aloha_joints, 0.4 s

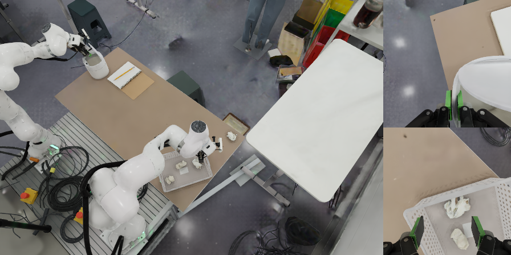R joints 23 0 -28 -124 -4 126 47, 538 -480 111, 2 -6 -100, -76 -65 2, 75. L joints -6 4 25 -124 -26 147 52, 608 581 125, 41 -9 -91, -22 -98 0, 7. Camera 137 -758 1449, 33 29 -90, 64 -77 -1
[-0.105, 0.065, 0.431, -2.166, -0.457, 2.564, 0.903, 0.09, 0.396, 0.003, -0.497, -2.170, -0.065, 2.206, 0.822, 0.90]

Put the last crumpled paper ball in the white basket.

[-0.106, 0.058, 0.432, -2.170, -0.467, 2.566, 0.916, 0.45, 0.375, 0.359, -0.496, -1.732, -0.010, 2.108, 1.071, 1.00]
